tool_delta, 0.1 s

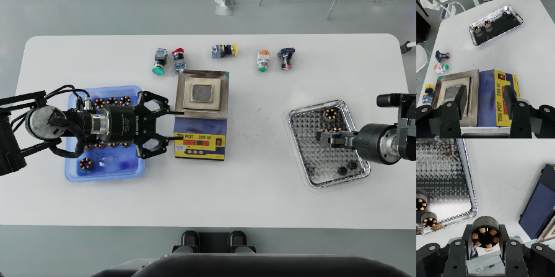R 259 686 203, -37 85 36, -93 -36 -11, 34. L -82 644 218, 78 60 18, -5 35 -94, 51. Camera 859, -2 96 28, 100 3 0

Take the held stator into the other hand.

R492522490492496498488 L517499504502508502499
